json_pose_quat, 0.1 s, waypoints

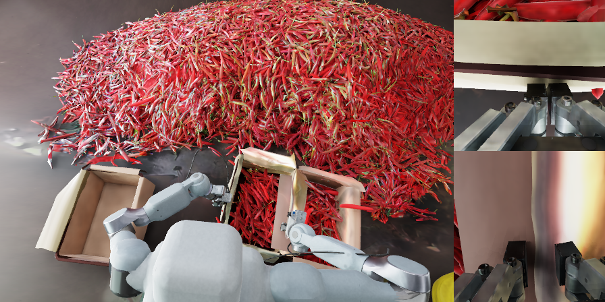R 251 -331 196, 26 1 -97, -13 -99 -4, 20. L 339 -28 153, -4 -43 -90, -100 8 1, 2. Camera 33 -37 1537, 40 3 -92, 10 -99 2
{"right": {"position": [0.251, -0.331, 0.196], "rotation": [0.011, -0.989, 0.066, -0.129], "gripper": 0.020}, "left": {"position": [0.339, -0.028, 0.153], "rotation": [0.163, 0.662, -0.716, 0.147], "gripper": 0.002}}

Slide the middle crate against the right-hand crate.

{"right": {"position": [0.255, -0.364, 0.194], "rotation": [-0.005, -0.989, 0.062, -0.132], "gripper": 0.018}, "left": {"position": [0.332, -0.054, 0.173], "rotation": [0.173, 0.659, -0.714, 0.161], "gripper": 0.003}}
